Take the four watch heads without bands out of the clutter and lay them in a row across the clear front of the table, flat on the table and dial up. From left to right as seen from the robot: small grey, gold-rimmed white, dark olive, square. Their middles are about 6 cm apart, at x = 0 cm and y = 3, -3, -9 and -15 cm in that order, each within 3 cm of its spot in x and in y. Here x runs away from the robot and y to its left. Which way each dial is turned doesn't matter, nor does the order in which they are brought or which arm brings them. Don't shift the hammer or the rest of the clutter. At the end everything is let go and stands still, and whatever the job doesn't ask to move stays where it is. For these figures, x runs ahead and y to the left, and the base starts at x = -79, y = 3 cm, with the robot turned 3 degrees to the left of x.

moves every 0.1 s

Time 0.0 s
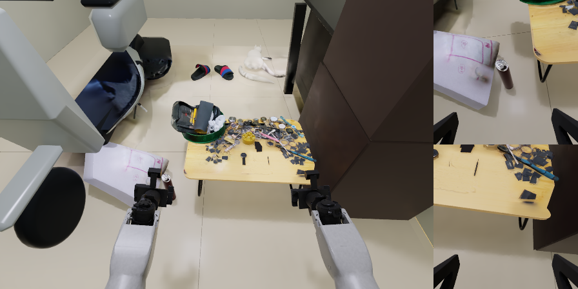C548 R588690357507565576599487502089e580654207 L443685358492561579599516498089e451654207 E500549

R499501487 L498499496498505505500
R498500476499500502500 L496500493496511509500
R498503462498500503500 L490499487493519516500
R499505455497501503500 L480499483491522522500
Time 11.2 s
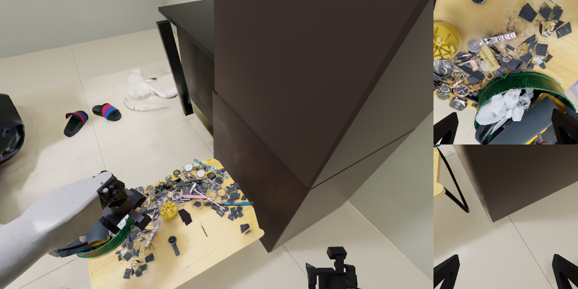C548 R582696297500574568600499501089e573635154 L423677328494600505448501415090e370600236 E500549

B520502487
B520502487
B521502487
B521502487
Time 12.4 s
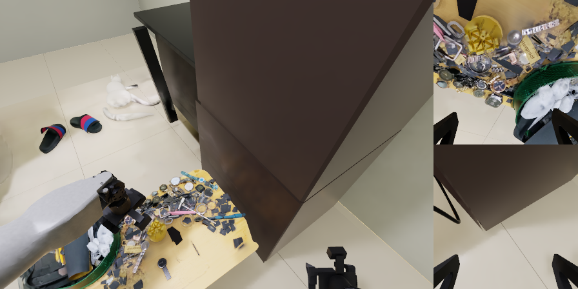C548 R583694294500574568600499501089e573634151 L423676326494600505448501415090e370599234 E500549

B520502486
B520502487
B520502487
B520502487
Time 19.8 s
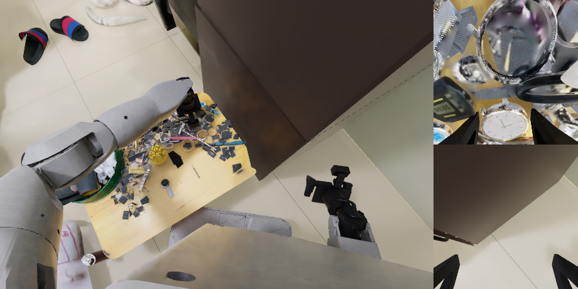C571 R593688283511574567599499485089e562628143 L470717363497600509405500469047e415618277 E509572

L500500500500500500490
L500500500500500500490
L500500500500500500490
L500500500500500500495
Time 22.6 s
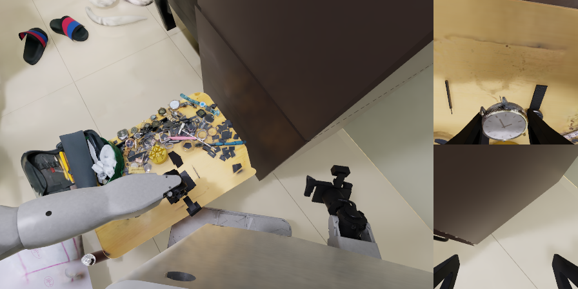C571 R593688283511574567599499485089e562628143 L467704274495600508421501439042e378608233 E509572

L497518464
L497522477
L497524486
L500521490
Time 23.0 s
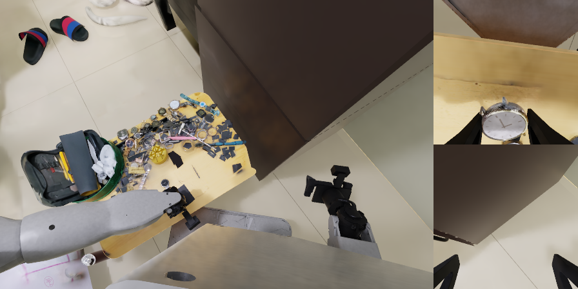C571 R593688283511574567599499485089e562628143 L466713265495600507421500439042e378609228 E509572

L502516492
L501510498
L500507501
L500504502500499500514
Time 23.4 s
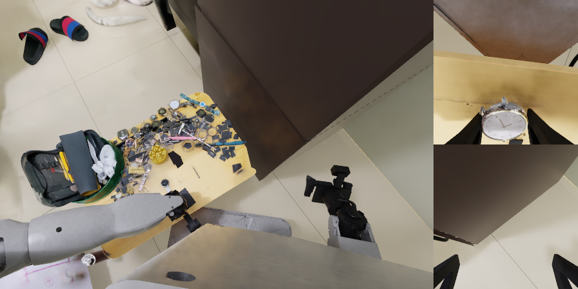C571 R593688283511574567599499485089e562628143 L466717263495600507421500438044e379611227 E509572

L500502501500499500512
L500500501500500500507
L500500500
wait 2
L499489502
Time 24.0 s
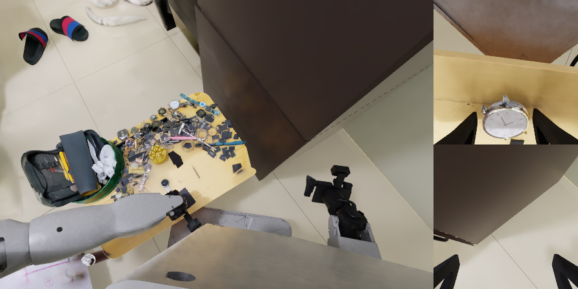C571 R593688283511574567599499485089e562628143 L466717264495600507422500438053e379610227 E509572

L497478503
L493463518
L485455532
L478467555
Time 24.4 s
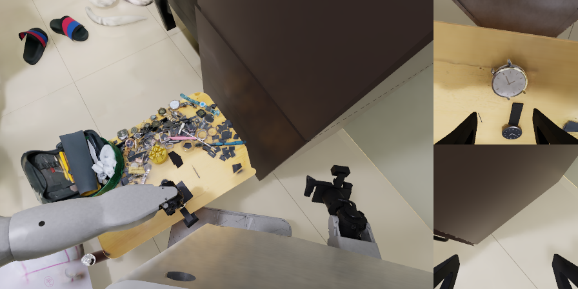C571 R593688283511574567599499485089e562628143 L464704270496600505421500438053e375605230 E509572

L475481569502502500500
L471494572502502501495
L471497571502502501495
L471499570501502501490
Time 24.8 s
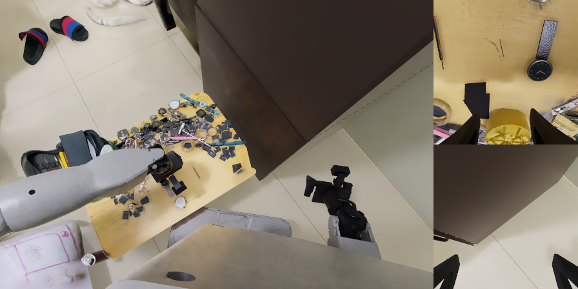C571 R593688283511574567599499485089e562628143 L455701293496600506419501441048e374601238 E509572

L472498571501502501490
L474497572501502500490
L475497573501502500490
L478497572501501499490
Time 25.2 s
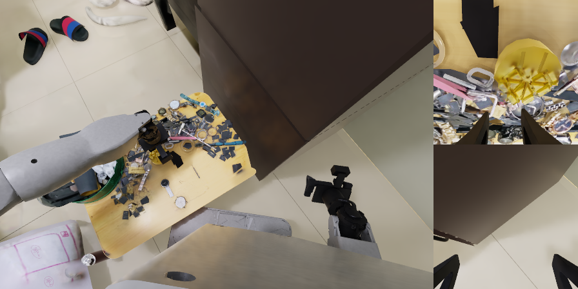C571 R593688283511574567599499485089e562628143 L441701323495600506417499444029e377602248 E509572

L479497571501501499490
L480497565501501500490
L482498559501501500490
L491508537501501499491
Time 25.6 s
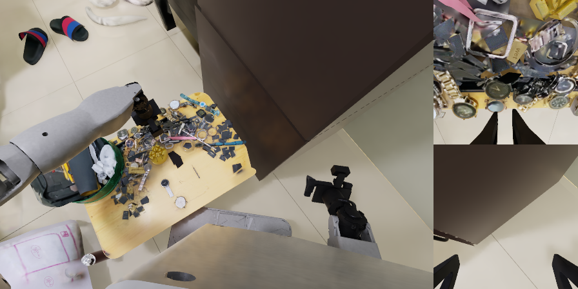C571 R593688283511574567599499485089e562628143 L433702347496600507416500446012e383604258 E509572

L498518519501500500493
L501521503500501500495
L505518498
L501509500
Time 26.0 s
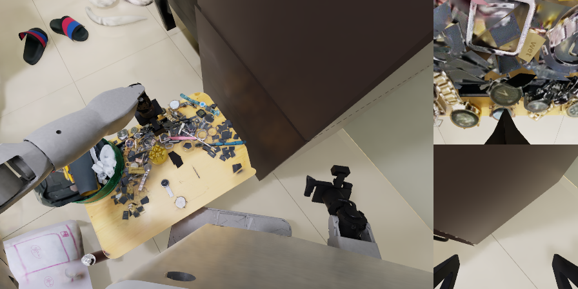C571 R593688283511574567599499485089e562628143 L434709349497600507416501446000e387608260 E509572

L499505502e505506498
L498502501e504505498
L501502499
L502503497
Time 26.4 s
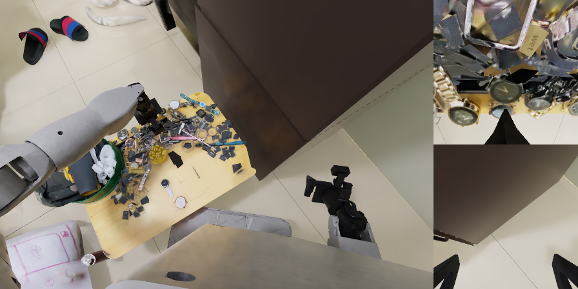C571 R593688283511574567599499485089e562628143 L433709350497600508416501446000e388609259 E509572

L501501498
hold
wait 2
L497506500
L496511500
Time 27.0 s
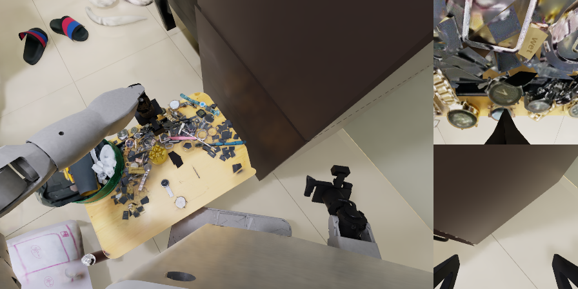C571 R593688283511574567599499485089e562628143 L432710350496600508416501446000e389609259 E509572

L497514500
L500513500
L503509499
L504506498
